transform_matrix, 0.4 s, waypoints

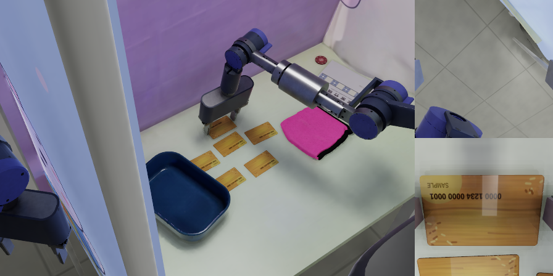R 705 -158 18, 17 1 -98, 1 -100 -1, 87. L 406 443 378, -1 0 -100, -69 -73 0, 90. Camera -84 414 1199, 51 -34 -79, -56 -83 0
right matrix: 0.985 0.009 0.173 0.705 0.008 -1.000 0.010 -0.158 0.173 -0.008 -0.985 0.018; gripper: 0.087
left matrix: 0.727 -0.687 -0.010 0.406 -0.687 -0.727 0.004 0.443 -0.010 0.005 -1.000 0.378; gripper: 0.090

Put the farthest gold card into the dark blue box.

right matrix: 0.984 0.046 0.174 0.685 0.043 -0.999 0.017 -0.138 0.174 -0.009 -0.985 0.067; gripper: 0.077
left matrix: 0.727 -0.687 -0.011 0.406 -0.687 -0.727 0.002 0.443 -0.009 0.006 -1.000 0.378
